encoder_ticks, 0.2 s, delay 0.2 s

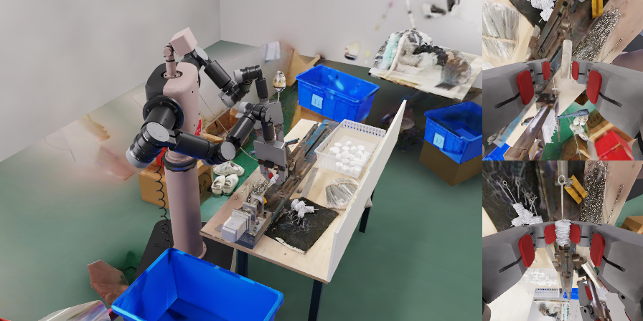R joints -37 115 -150 60 35 -90 2, 452 -27 143, 12 24 -96, -90 44 0, 18. L joints -135 -105 146 -97 -27 118 5, 438 141 187, 21 -14 -97, -96 -21 -18, 50. Camera 457 -1623 1346, -8 82 -56, 99 10 0
1629,3358,346,2731,2441,1023,2068,18,507,858,3704,940,1736,3390,2100,50

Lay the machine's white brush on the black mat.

1778,3386,432,2570,2508,1027,1972,18,507,858,3704,940,1736,3390,2100,53
